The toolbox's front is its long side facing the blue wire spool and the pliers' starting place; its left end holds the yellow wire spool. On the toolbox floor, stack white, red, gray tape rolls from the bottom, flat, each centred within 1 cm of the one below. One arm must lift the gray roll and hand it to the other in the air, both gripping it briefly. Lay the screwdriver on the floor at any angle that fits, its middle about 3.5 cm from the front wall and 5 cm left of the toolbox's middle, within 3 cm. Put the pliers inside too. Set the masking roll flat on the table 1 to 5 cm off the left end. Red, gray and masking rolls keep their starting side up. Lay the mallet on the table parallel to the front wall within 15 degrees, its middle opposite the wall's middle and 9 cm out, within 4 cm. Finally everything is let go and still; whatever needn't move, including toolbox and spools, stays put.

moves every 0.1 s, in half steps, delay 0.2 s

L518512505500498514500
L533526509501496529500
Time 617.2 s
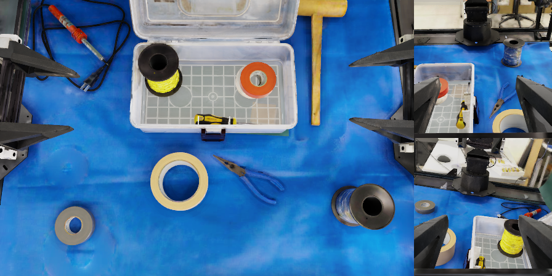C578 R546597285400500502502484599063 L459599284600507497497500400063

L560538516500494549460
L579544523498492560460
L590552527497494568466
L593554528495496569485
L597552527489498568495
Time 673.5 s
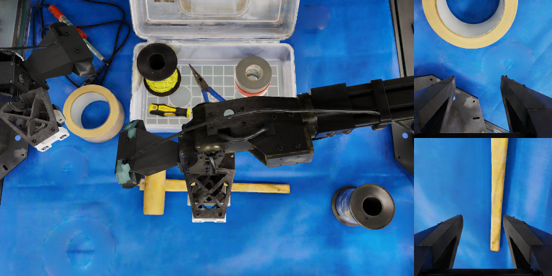C578 R502638260502598482503518598036 L435637290499600500556501417035

done
